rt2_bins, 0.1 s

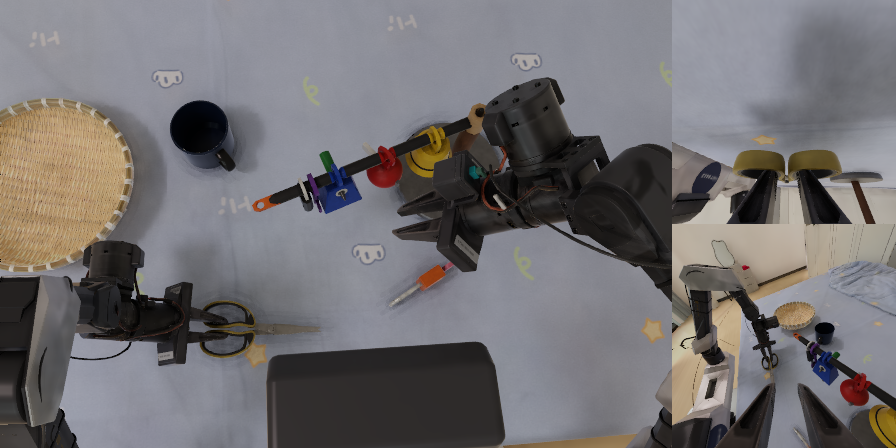R 325 -57 334, 6 72 -69, 92 -30 -24, 23. L 252 197 53, -9 -73 -67, 100 -9 -2, 17. Camera 168 32 1002, 23 -2 -97, -8 -100 0

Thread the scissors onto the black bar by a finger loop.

0 128 128 128 128 128 128 193 128 128 128 128 128 128 255
